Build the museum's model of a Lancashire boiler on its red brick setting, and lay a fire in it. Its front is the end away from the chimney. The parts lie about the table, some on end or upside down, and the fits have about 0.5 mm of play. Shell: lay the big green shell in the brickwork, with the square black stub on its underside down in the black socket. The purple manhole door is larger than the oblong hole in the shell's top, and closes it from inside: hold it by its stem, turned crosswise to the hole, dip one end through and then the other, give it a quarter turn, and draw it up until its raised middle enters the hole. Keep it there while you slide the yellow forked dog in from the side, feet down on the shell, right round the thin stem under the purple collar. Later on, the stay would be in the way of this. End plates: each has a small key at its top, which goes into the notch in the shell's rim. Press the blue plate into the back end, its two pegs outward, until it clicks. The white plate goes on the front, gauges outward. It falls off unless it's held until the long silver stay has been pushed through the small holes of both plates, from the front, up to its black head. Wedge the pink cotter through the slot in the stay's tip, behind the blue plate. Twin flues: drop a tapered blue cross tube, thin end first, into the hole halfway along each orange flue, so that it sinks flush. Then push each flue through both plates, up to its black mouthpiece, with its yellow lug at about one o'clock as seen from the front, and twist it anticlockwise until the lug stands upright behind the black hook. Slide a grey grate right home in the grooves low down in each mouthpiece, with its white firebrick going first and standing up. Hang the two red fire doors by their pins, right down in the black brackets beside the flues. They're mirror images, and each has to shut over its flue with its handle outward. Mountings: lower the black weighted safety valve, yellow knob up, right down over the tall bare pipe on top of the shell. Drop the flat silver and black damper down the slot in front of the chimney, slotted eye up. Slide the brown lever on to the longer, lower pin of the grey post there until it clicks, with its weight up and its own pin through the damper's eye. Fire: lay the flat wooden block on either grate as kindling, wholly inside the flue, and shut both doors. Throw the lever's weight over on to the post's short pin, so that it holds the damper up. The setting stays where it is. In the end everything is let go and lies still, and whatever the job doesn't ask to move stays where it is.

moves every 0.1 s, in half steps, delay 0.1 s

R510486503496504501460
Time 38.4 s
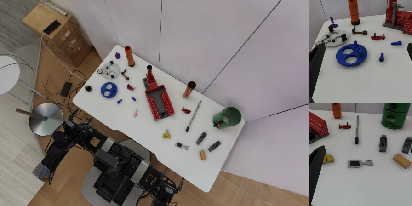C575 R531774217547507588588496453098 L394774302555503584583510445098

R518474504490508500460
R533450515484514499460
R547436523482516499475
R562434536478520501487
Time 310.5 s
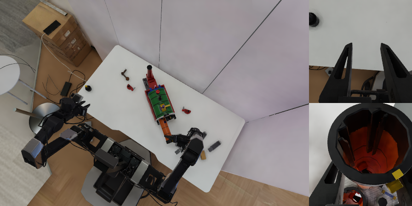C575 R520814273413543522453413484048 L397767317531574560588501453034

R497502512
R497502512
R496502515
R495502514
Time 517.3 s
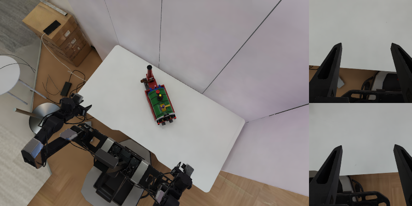C575 R544767227540573555581500441059 L397767317531574560588501453059

done
